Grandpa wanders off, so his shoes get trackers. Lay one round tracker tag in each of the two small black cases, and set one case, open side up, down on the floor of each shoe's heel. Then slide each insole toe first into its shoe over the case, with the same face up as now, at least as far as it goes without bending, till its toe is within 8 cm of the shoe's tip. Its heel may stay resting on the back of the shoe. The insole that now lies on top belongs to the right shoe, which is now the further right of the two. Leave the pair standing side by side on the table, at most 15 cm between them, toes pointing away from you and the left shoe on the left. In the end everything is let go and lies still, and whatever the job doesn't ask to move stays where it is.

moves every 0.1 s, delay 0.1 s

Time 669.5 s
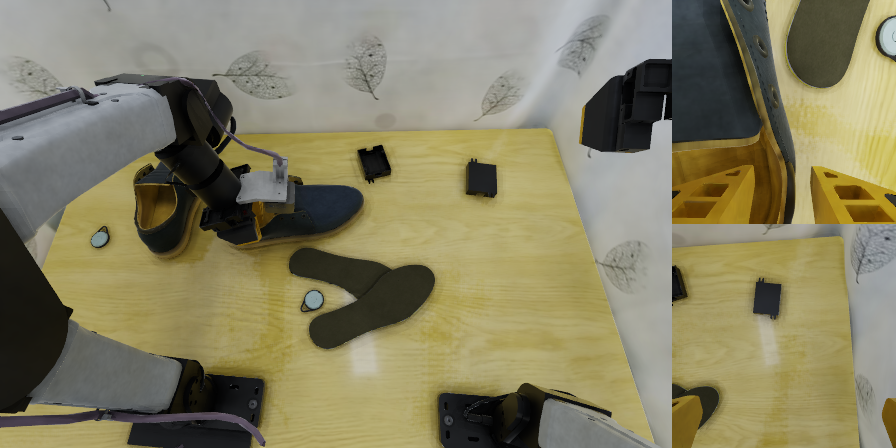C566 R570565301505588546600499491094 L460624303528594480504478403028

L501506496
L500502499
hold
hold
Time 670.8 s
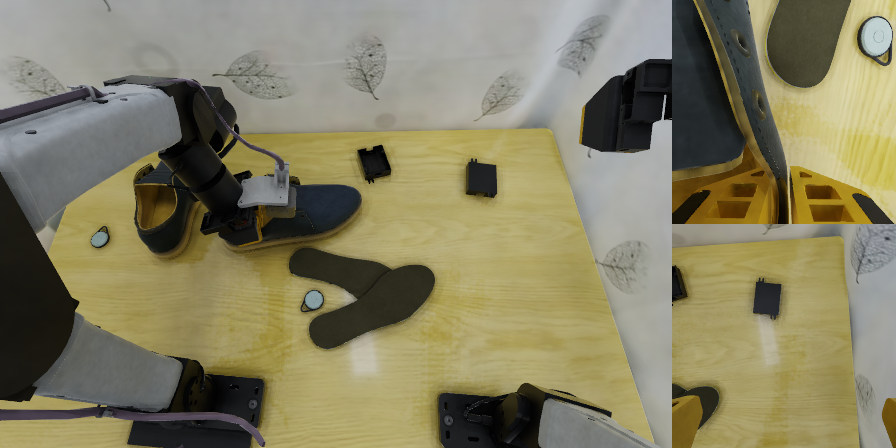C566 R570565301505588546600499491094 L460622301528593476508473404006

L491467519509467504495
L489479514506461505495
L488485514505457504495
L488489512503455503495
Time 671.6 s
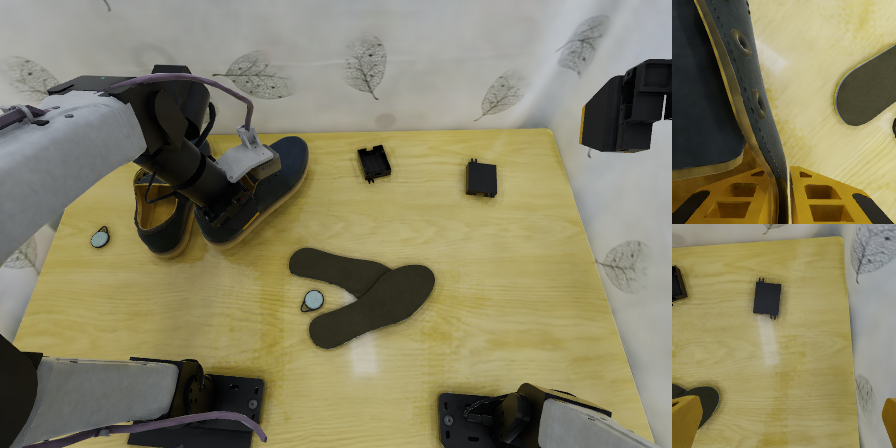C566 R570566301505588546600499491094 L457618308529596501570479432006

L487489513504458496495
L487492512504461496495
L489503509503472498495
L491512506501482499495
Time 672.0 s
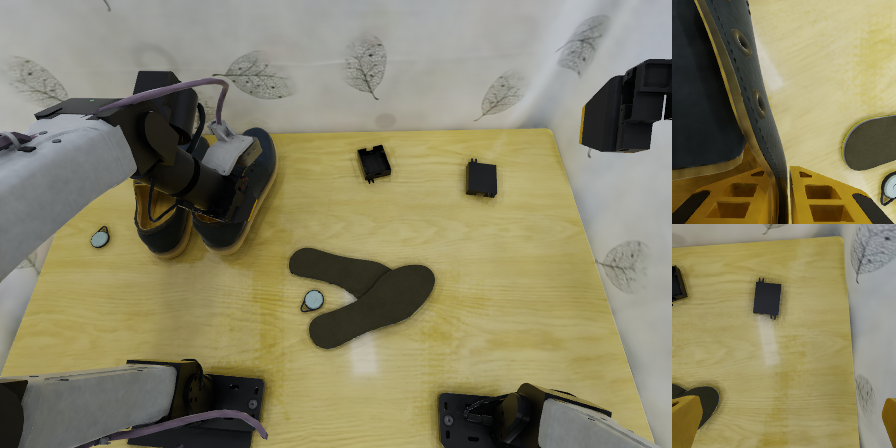C566 R570566301505588546600499491094 L455620312530594515591476467006

L491512505502490501495
L491510505502494502495
L492508506503496502495
L492508506503497502495
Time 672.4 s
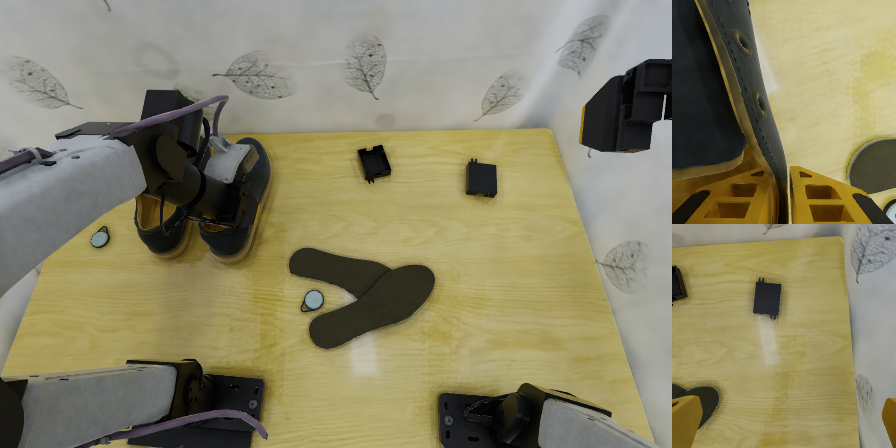C566 R570566301505588546600499491094 L455625312530594516593475473006

L493507504502498503495
L496504503501499503495
L496503503501499503495
L495503503501499503495
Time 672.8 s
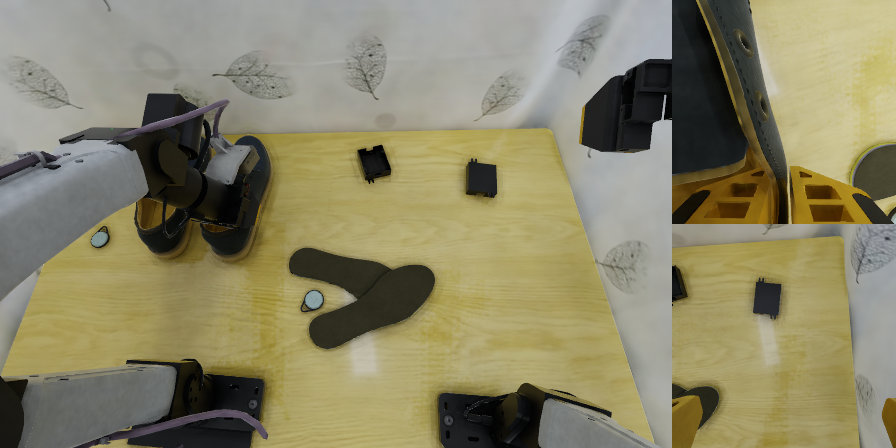C566 R570566301505588546600499491094 L455626312531594517593475473006

L494503503501499503495
L494503503501499503495
L494503503501499503495
L494503503501499503495
L494503503501499503495
L494503503501499503495
L493500506502498503523
L492498508503498503523
L492495509504498503515
L491491509504498503500
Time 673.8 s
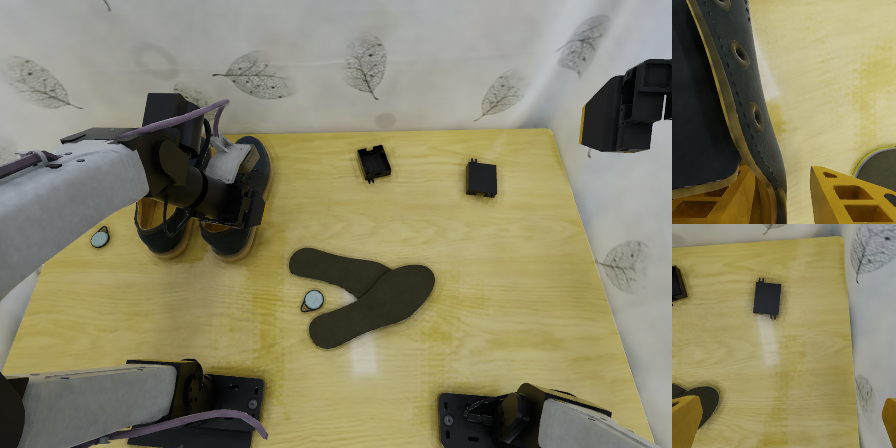C566 R570566301505588546600499491094 L455626313531593518593475472028

L490479507505498503500
L488466506505497503500
L483447506506497503500
L479431509509498503500
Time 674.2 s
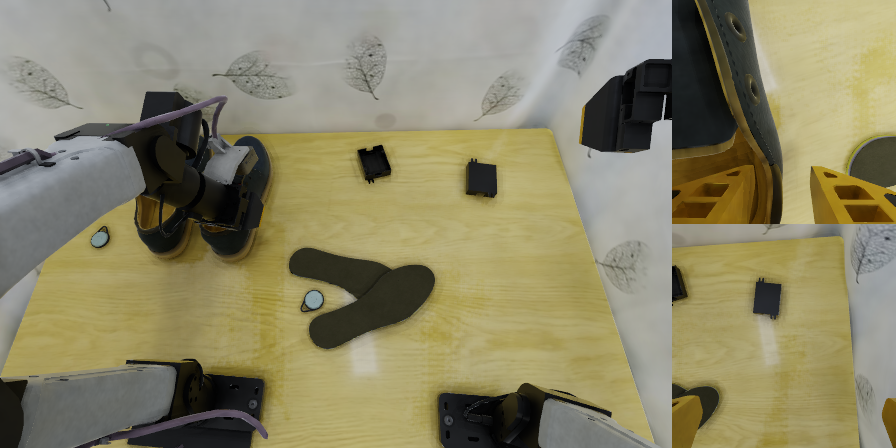C566 R570566301505588546600499491094 L454621310530594514593474475028

L455445508510498504500
L434465505509500505500
L418484500506501506500
L416490498505504507500
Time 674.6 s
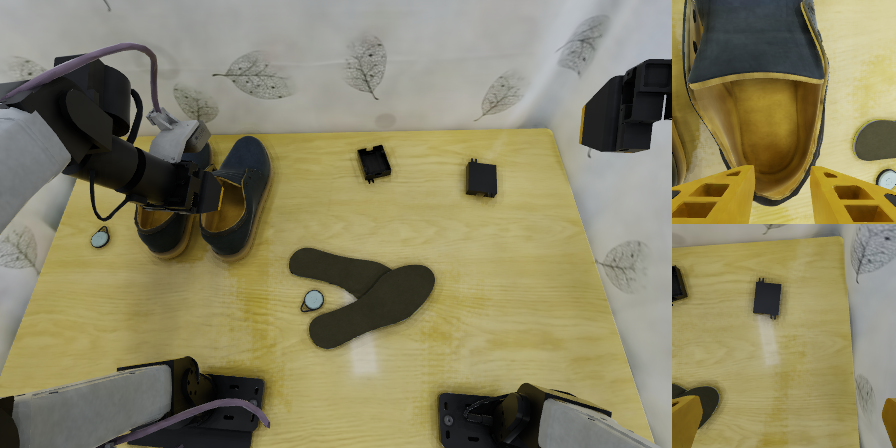C566 R570566301505588546600499491094 L436610310527594519595476483028

L415499499505505509500
L415504497505505511500
L416511495504503513500
L415516495503501516500
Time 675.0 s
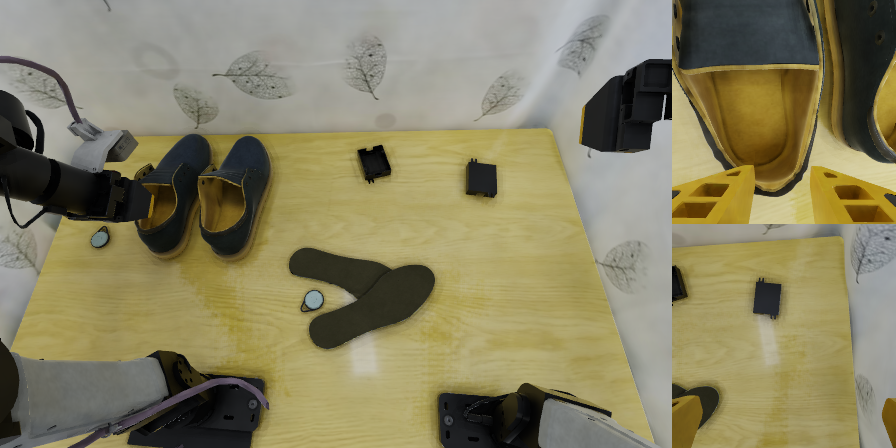C566 R570566301505588546600499491094 L410614309523595521597480487028

L416520494502499517500
L418521492500498517500
L437519491499499514500
L456517491497501511500
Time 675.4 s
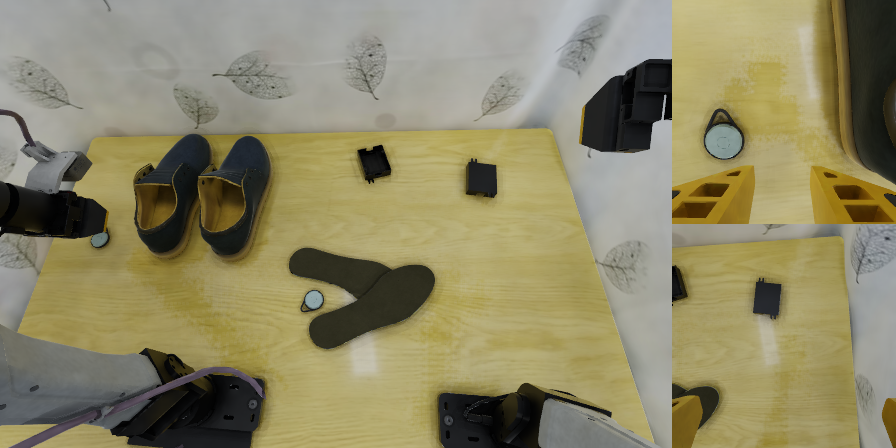C566 R570566301505588546600499491094 L386624308510597524599492492028

L475507494498502508500
L484501495498502506500
L488497495499501504500
L489497495499501504500
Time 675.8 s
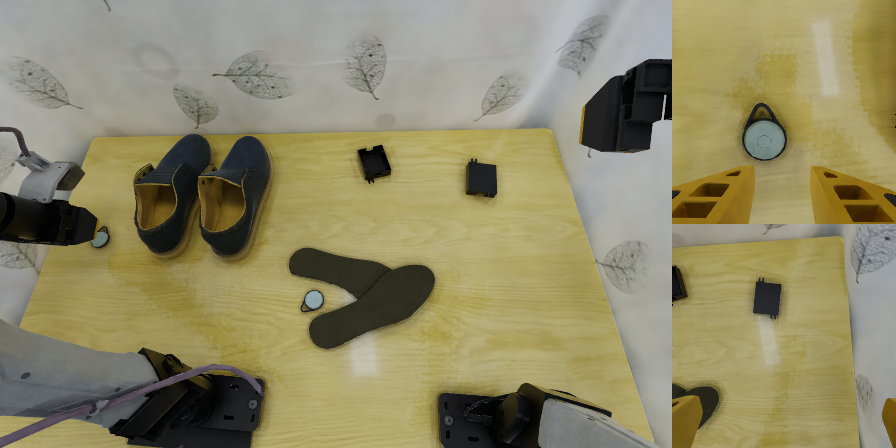C566 R570566301505588546600499491094 L383626308507597523599495490028

L489497495499501504500
L489497496499500504500
L491497497499500503500
L493497499
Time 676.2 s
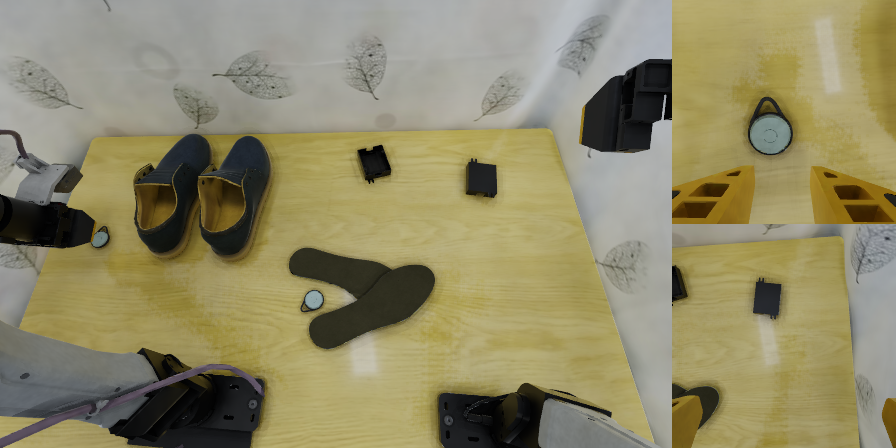C566 R570566301505588546600499491094 L381627307505597522599497490028

L495496501
L496497501
L498498501
hold
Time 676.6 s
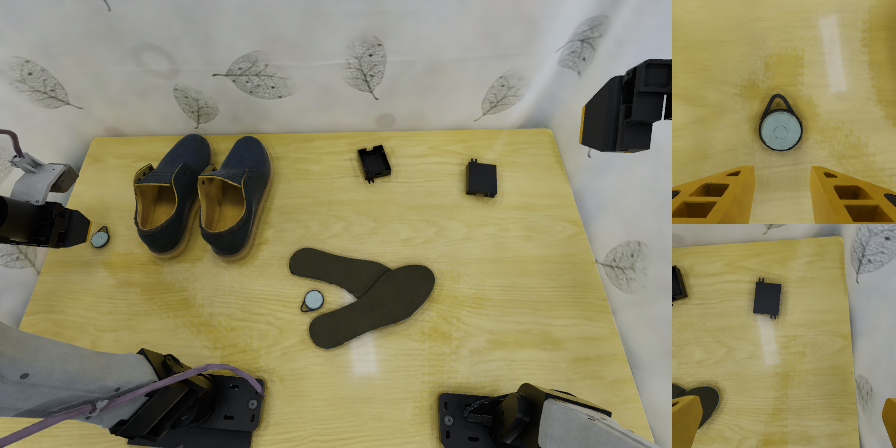C566 R570566301505588546600499491094 L380626307504597523599499490028

hold
hold
hold
L505503499499501499527
L510506498498502498527
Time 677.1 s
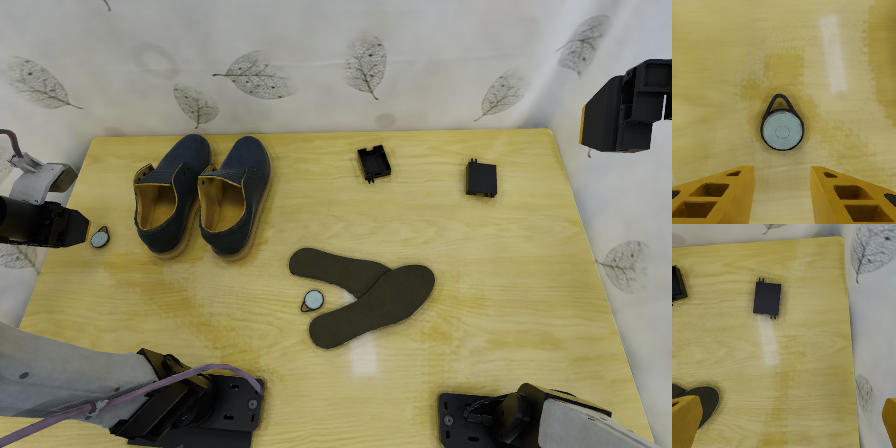C566 R570566301505588546600499491094 L380626307504597523599498490035

L510518500498500498512
L509530502
L511540500497499497500
L515543498496499496500
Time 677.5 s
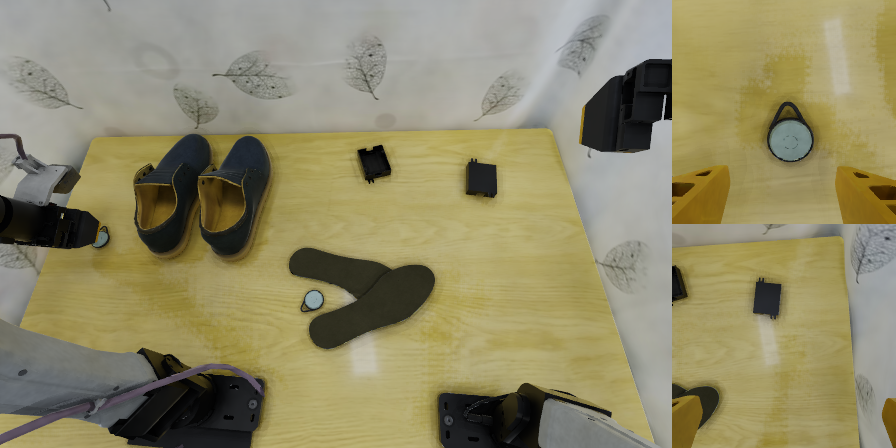C566 R570566301505588546600499491094 L379631308503597523599500490054

L515534497497499497500
L514526496498499497500
L507513498499498498500
L500505500500497500500
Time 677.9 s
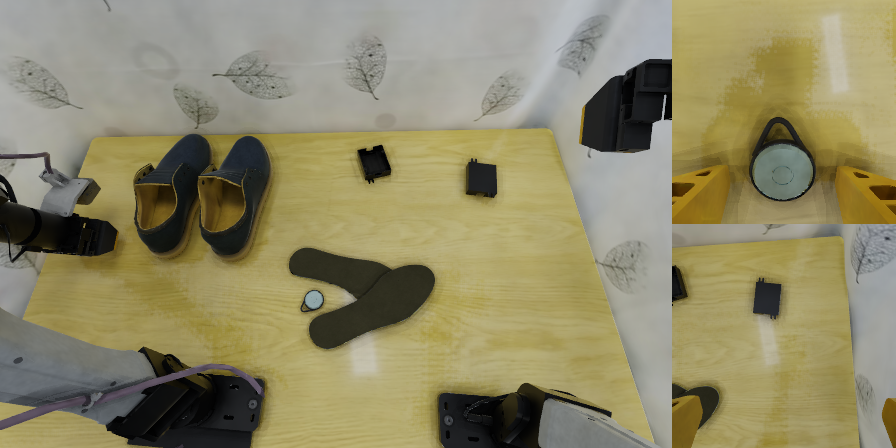C566 R570566301505588546600499491094 L380639308503597522599499490054

L500503500
L501503500
L503503500
L503503500
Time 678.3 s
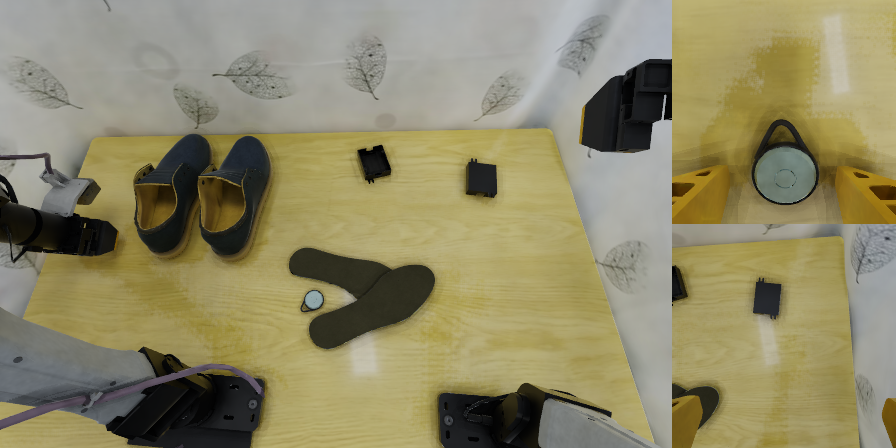C566 R570566301505588546600499491094 L380639308503597523600499490054

L503503500
L503503500
L504503500
L504503499
L504503498
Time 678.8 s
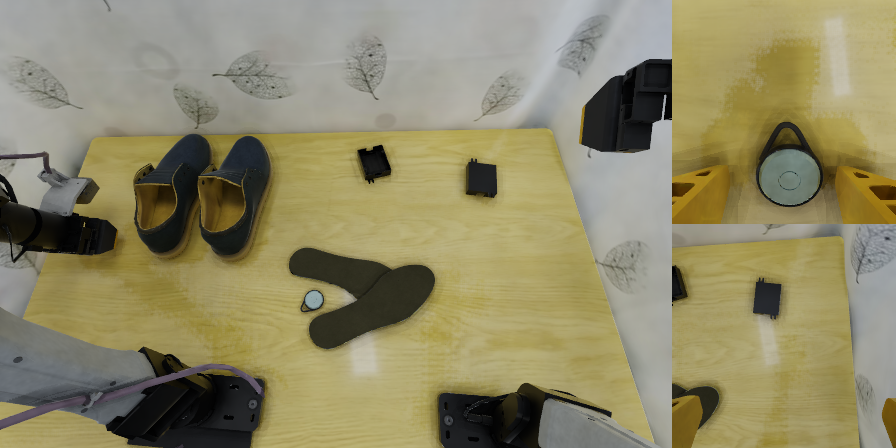C566 R570566301505588546600499491094 L379639309502597523600500492054

L504503498
L503503498
L504503498
L503501498500501499474
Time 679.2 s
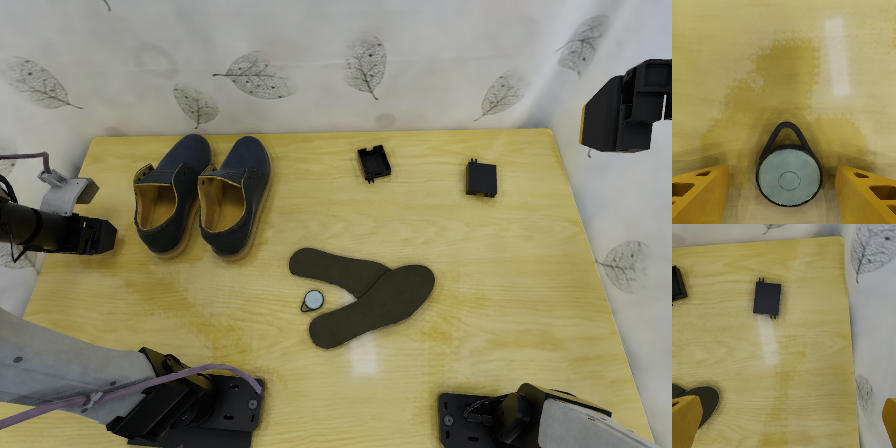C566 R570566301505588546600499491094 L379639308502597523600500493054

L503500499500501499474
L502499499500501500488
L502497499500501500495
L502486499500501501495
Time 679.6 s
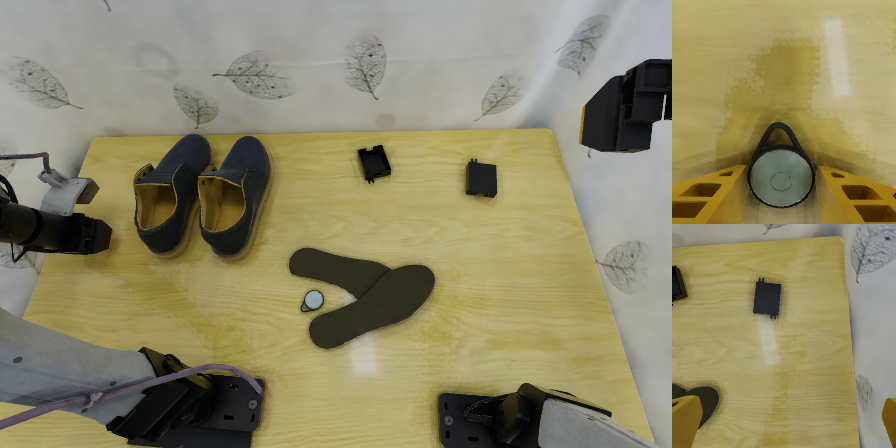C566 R570566301505588546600499491094 L379639309502597523600499493034

L502474499500501501495
L512455508501501501505
L517437521504501504500
L528426536507500507500
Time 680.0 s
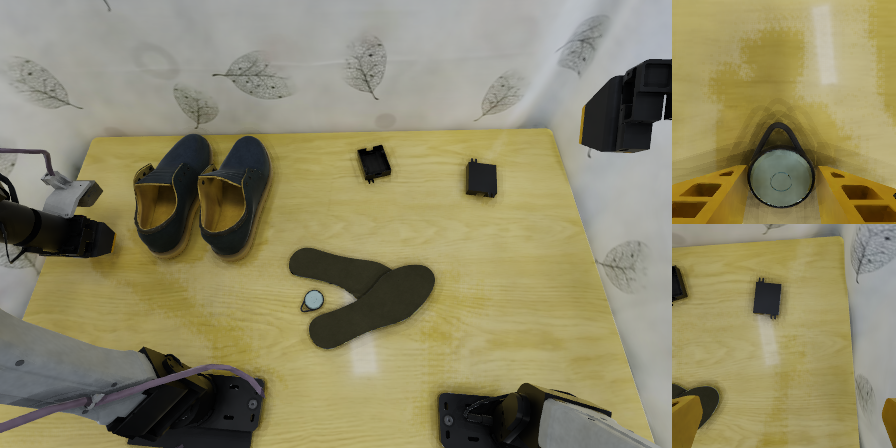C566 R570566301505588546600499491094 L386633307508598517599493492034

L538425541508497507500
L548432539506494505500
L551437537505492503500
L557447534505490503500
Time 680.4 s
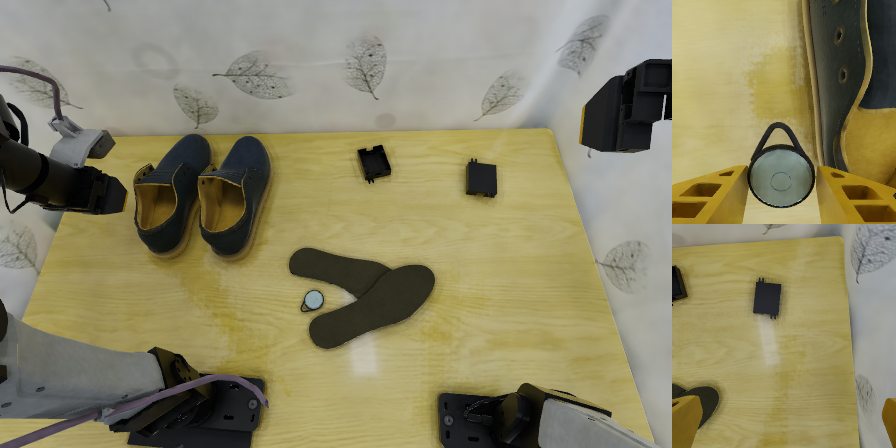C566 R570566301505588546600499491094 L403614318505598518599497490034

L561454532506489503500
L568471522504488502500
L571485514503487502500
L571498511502487502500
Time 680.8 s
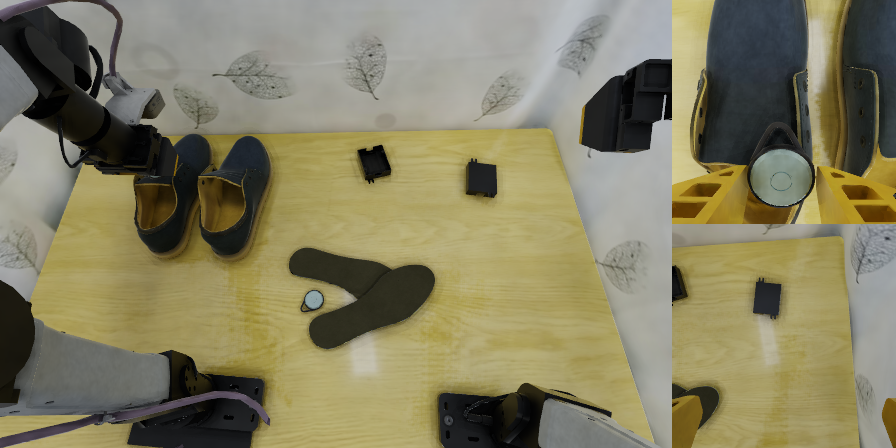C566 R570566301505588546600499491094 L424608326503598518600498493034

L571507510501486502500
L570508512502486501500
L570508516503486501500
L571510516503486501500
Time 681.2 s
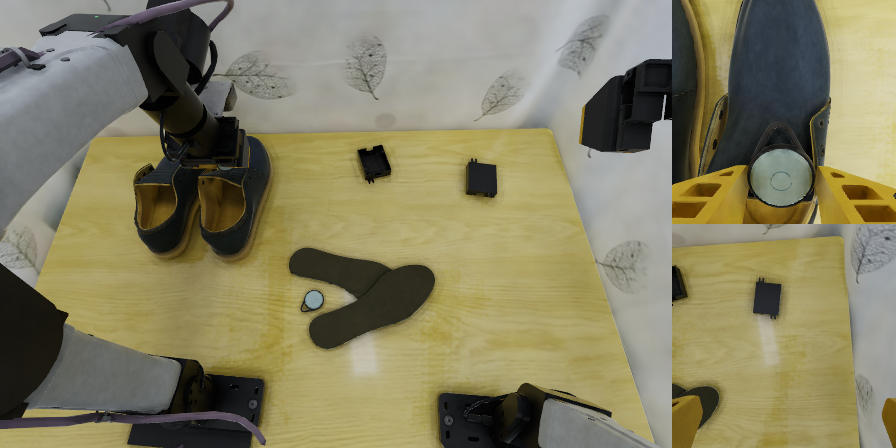C566 R570566301505588546600499491094 L454612329501598518600499499034

L572506519504486501500
L573505520505486501500
L573506520505487500500
L574507519505487500500
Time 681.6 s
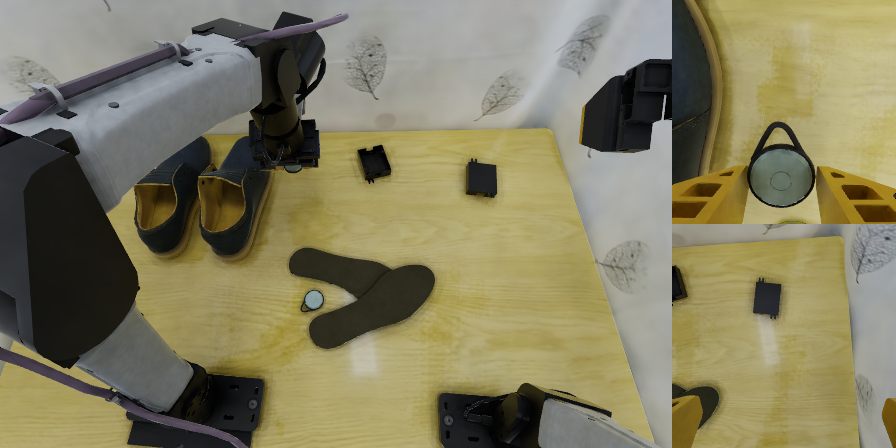C566 R570566301505588546600499491094 L481618333498598519600501506034

L574507518504488500500
L568506516504489501500
L563506516504490500500
L541502516505490500500
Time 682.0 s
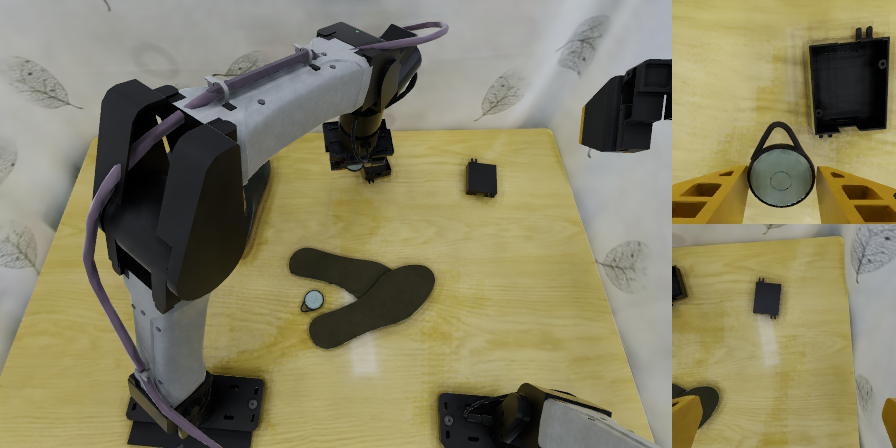C566 R570566301505588546600499491094 L506624336496598519599502513034

L524498517505491500500
L508494512504493501500
L502492511504496500500
L499492507503498501500
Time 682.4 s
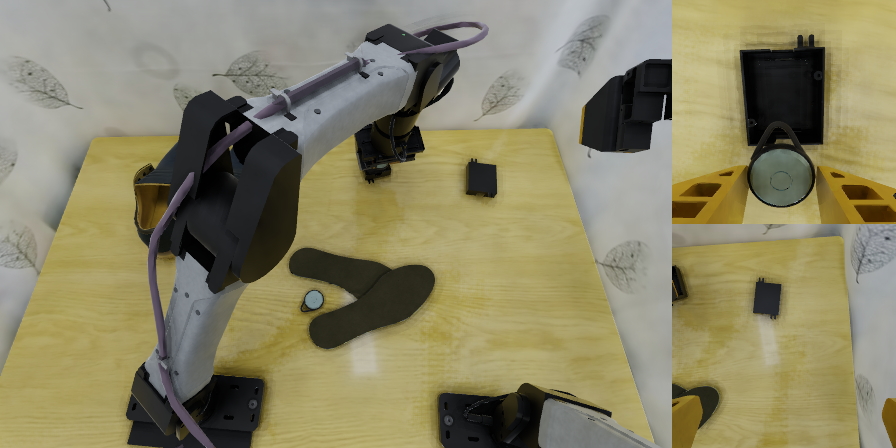C566 R570566301505588546600499491094 L513626338495598520598501520034

L499493506503499501500
L500493506503499501500
L499494505
L500495505
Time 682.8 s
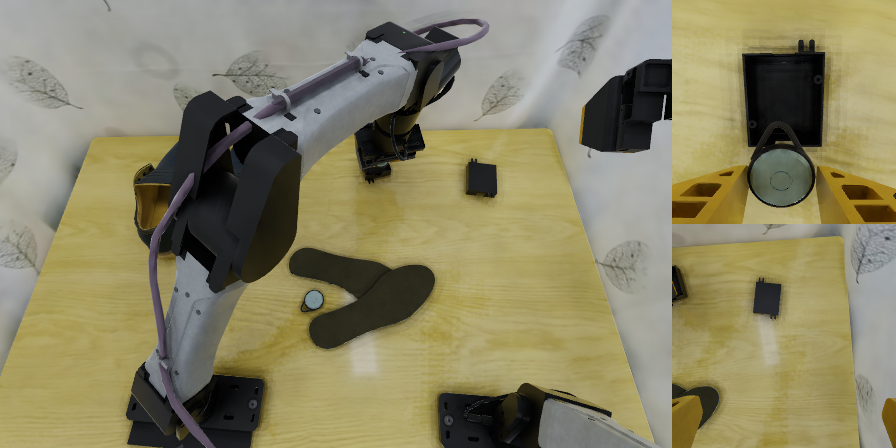C566 R570566301505588546600499491094 L513624339495598521598501521034

L499497503
L500499502
hold
hold
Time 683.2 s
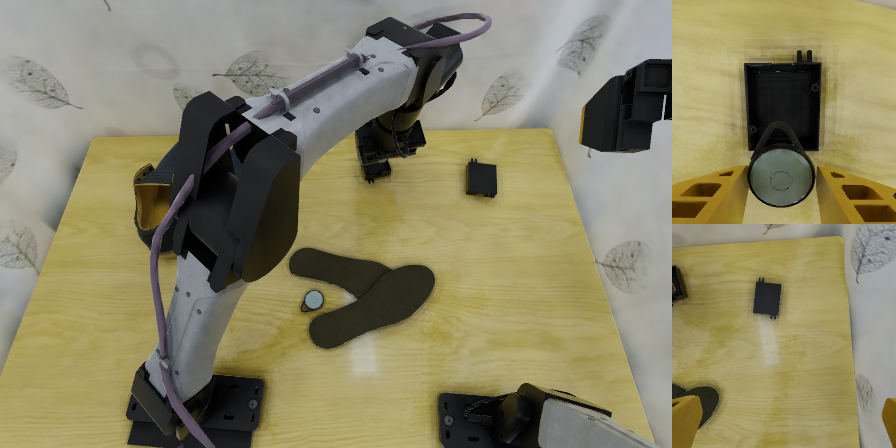C566 R570566301505588546600499491094 L512624340494597523598501521034

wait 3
L492514505499499501500
L485529511497497502500
L490532512498498501500
L495530509498500501500
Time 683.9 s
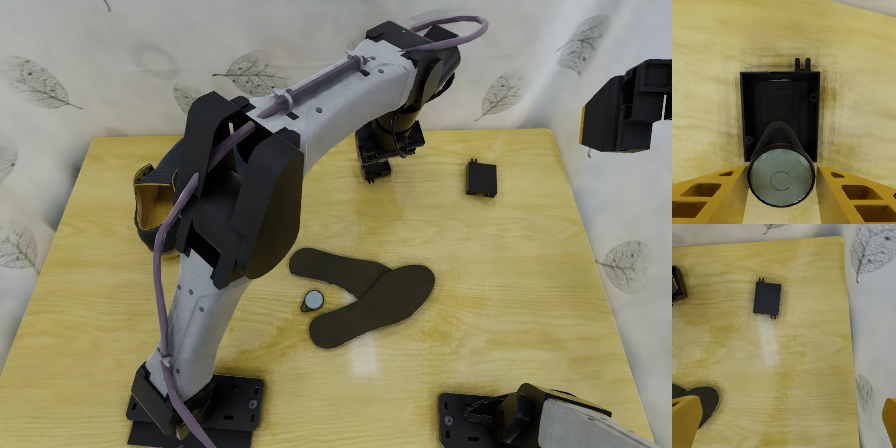C566 R570566301505588546600499491094 L512627342494597523597501523034

L498518503
L499510498
L498506498
L498505498
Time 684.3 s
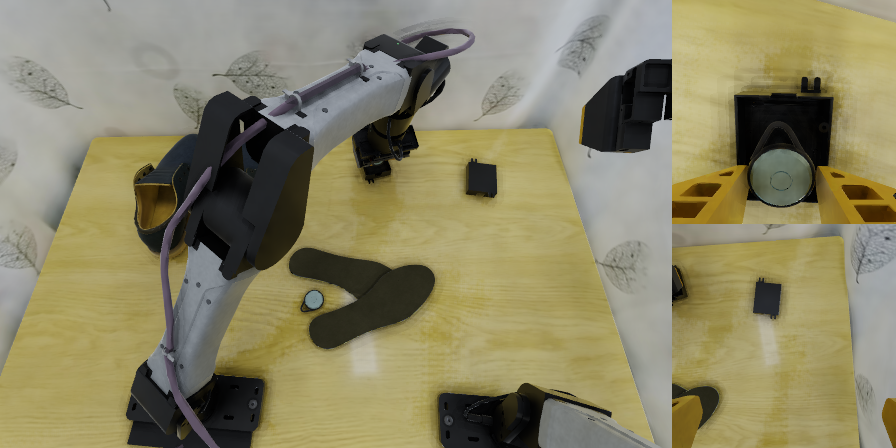C566 R570566301505588546600499491094 L511632344493597523597501524034

L498505497
L498505497
L498505497
L498503498
hold
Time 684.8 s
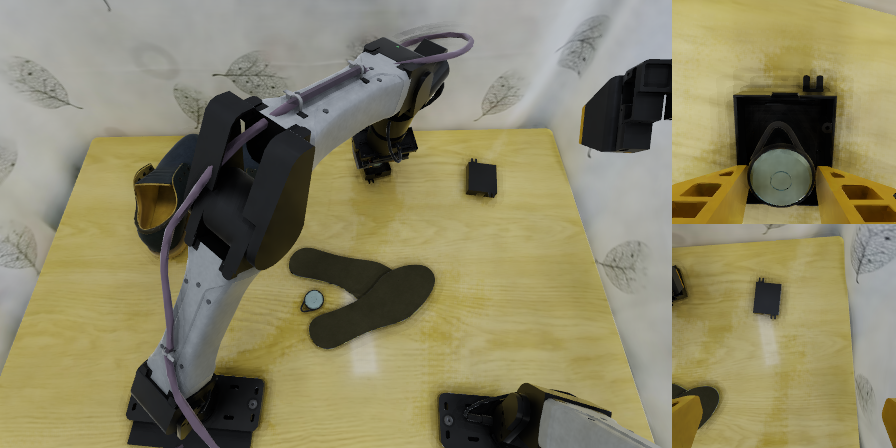C566 R570566301505588546600499491094 L511633344493597522597502522034

hold
hold
hold
hold
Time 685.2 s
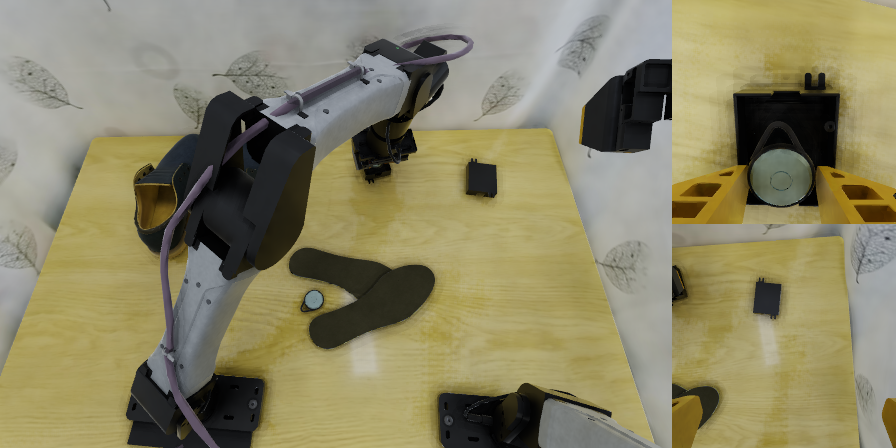C566 R570566301505588546600499491094 L511633343493597521598502522034

L502496501501500498540
L505492501502500498540
L506488501503501498522
L508484502504501497500
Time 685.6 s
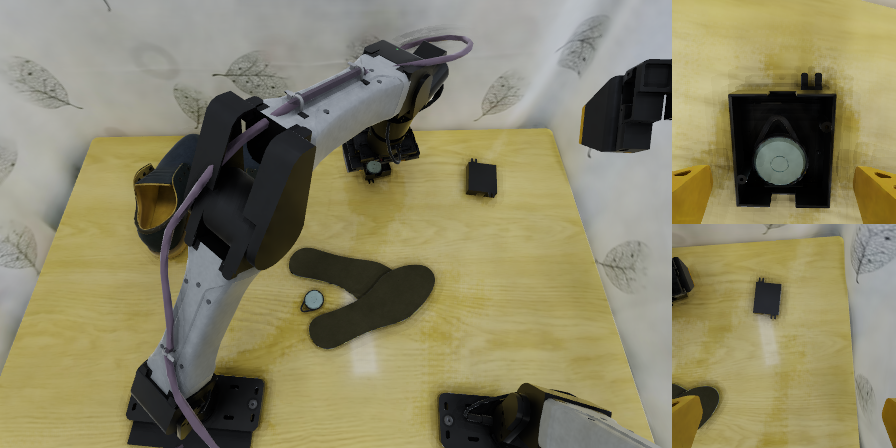C566 R570566301505588546600499491094 L511633343494597522598502522073

L509469500505501497500
L509454498506501498500
L508456491518501501500
L511461486530501503500
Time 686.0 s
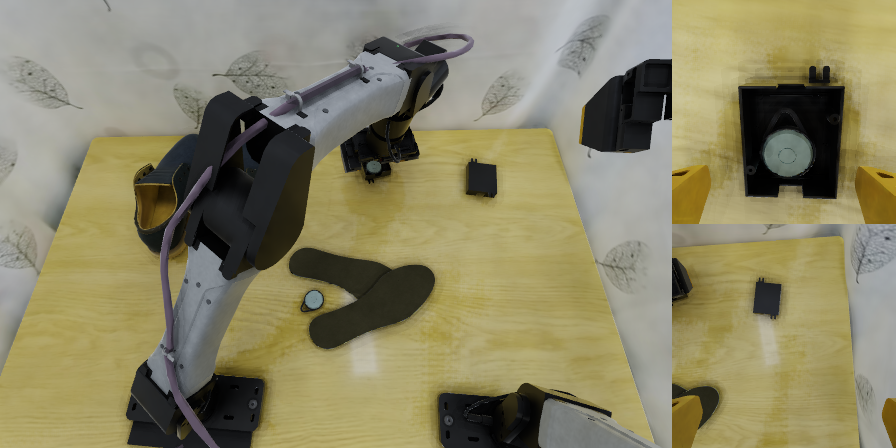C566 R570566301505588546600499491094 L512631343494597525598501521074

L507469474536500507500
L503476473537497510500
L493485484531494511500
L485489494526492511500
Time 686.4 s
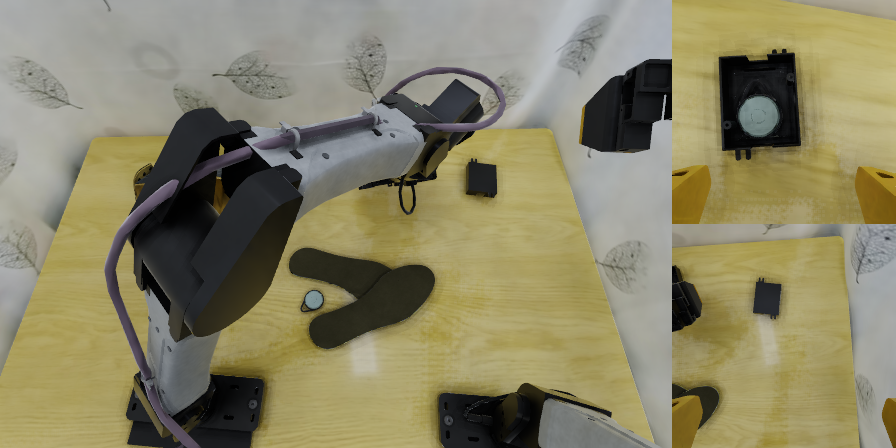C566 R570566301505588546600499491094 L517628333492583556599499515074

L486485501519492507500
L490479503513494503500
L497475505510495499500
L501476503508497498500
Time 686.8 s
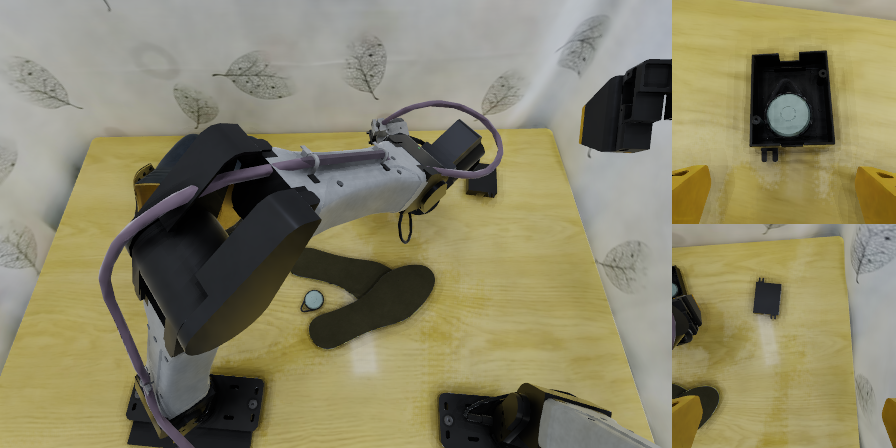C566 R570566301505588546600499491094 L512630334483575564598505520074

L502477502507497497500
L503478501507498497500
L503481501505499497500
L502489500503499498500
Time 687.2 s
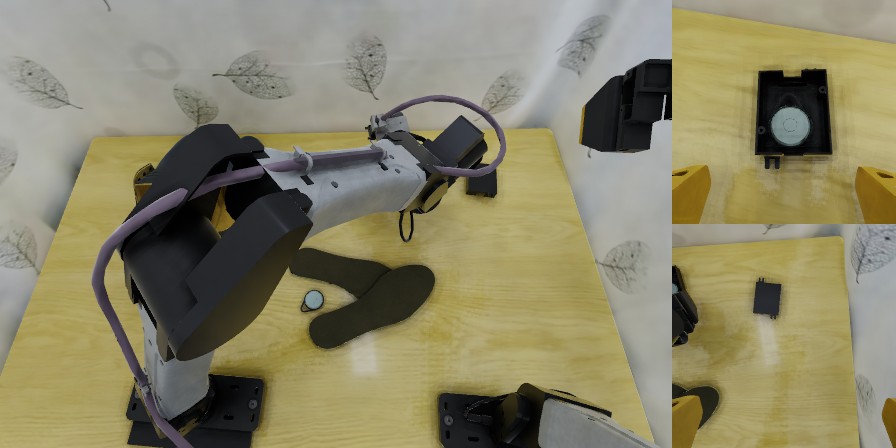C566 R570566301505588546600499491094 L513625334483572567598502522074

L501497499
L501502499
L501502499
L500502500
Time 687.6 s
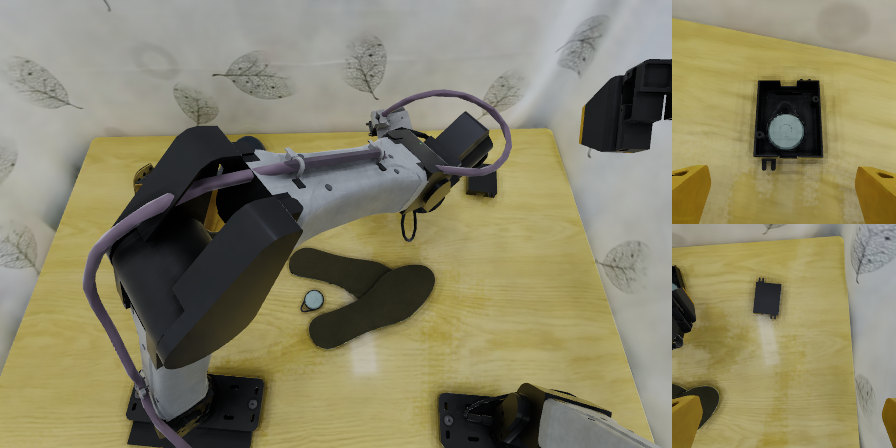C566 R570566301505588546600499491094 L513624334484571568597501523074

L500502500
L500502500
L500502500
L500502500
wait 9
L497515506499499501500
L494528511498498502500
L495539513
L492543515498499502500
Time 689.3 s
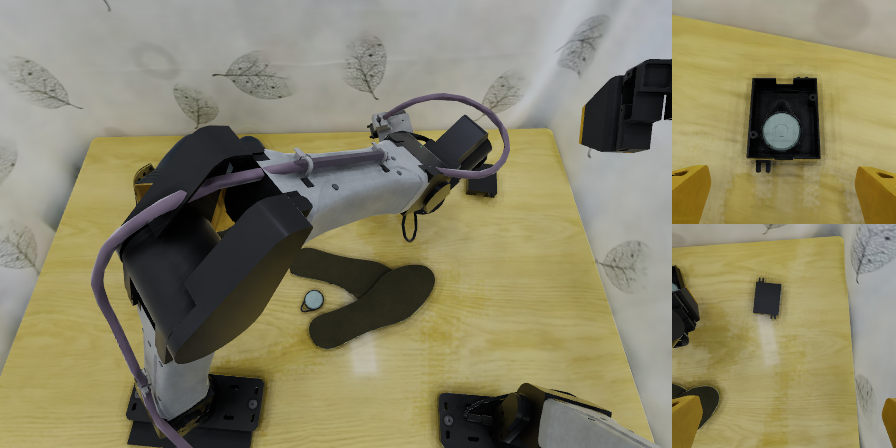C566 R570566301505588546600499491094 L513629336483571568597501524074

L495529511499501501500
L497519503499502502500
L497513499498502503500
L495513498498502503500
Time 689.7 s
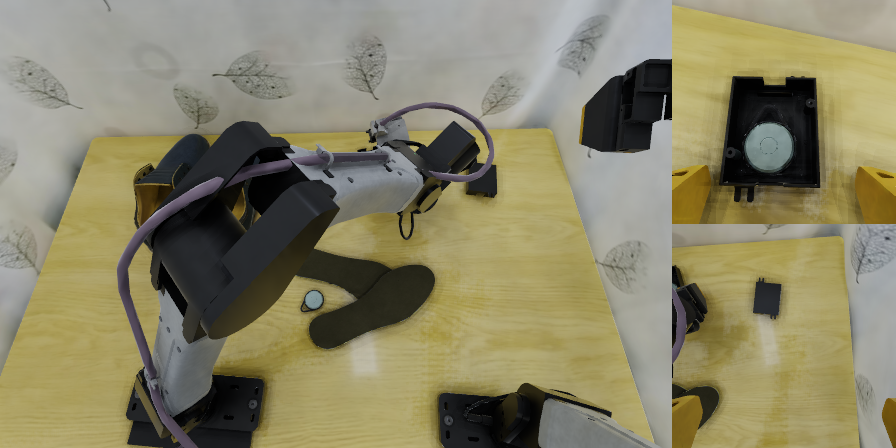C566 R570566301505588546600499491094 L514633339485571569597498523074

L495513497498501503500
L494513497498501503500
L494513497498501503500
L494513497498501503500
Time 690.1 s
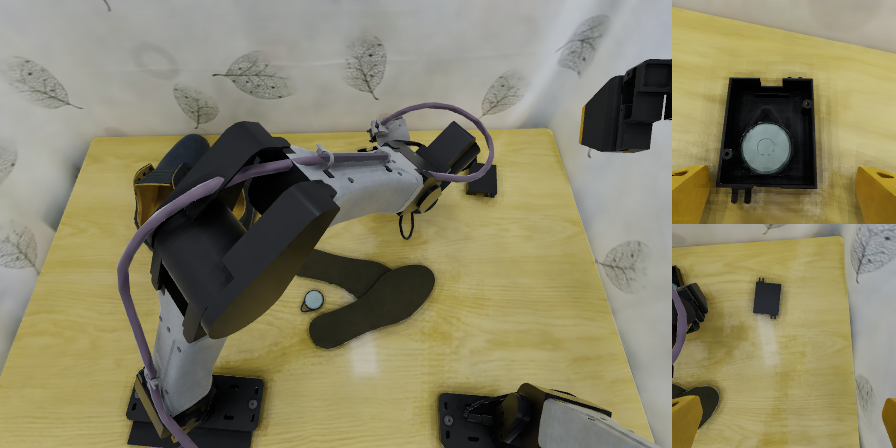C566 R570566301505588546600499491094 L514634339485571569597498523074

L495511497498501503500
L497507499
L498502500
hold
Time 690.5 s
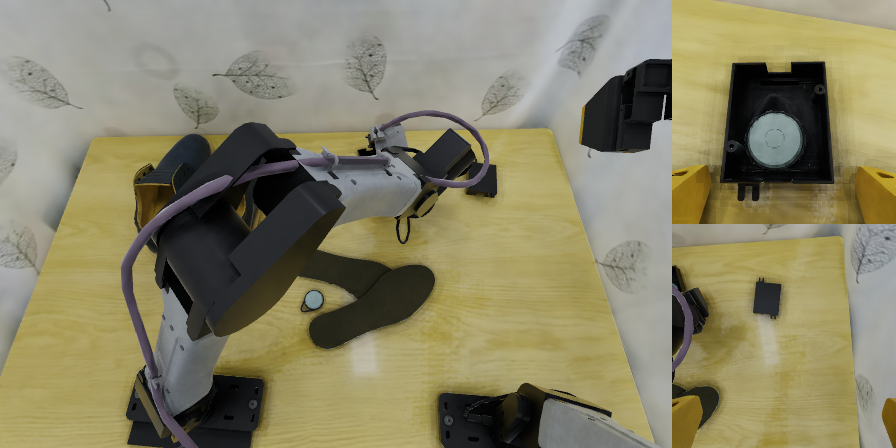C566 R570566301505588546600499491094 L513637338484572568598502522074

hold
hold
hold
L501495502501499499471
L503492504502499498471
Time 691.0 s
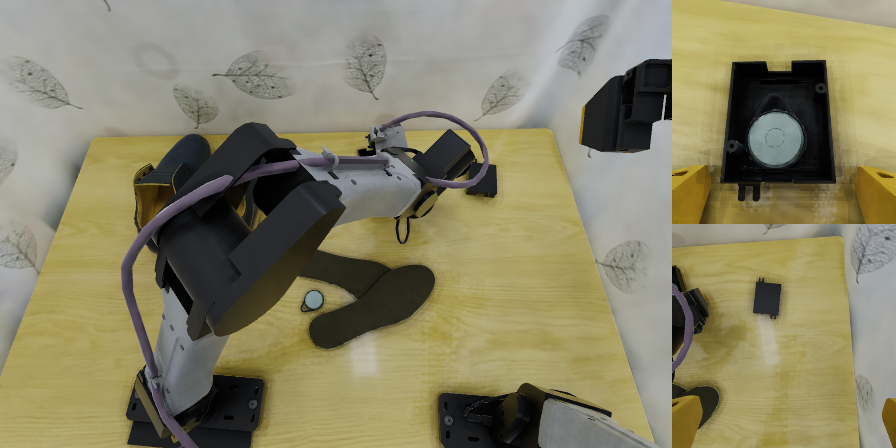C566 R570566301505588546600499491094 L513637338484572568598502521067

L505488505502499497486
L506485506503500496493
L507473506503499496493
L506461506504499496493
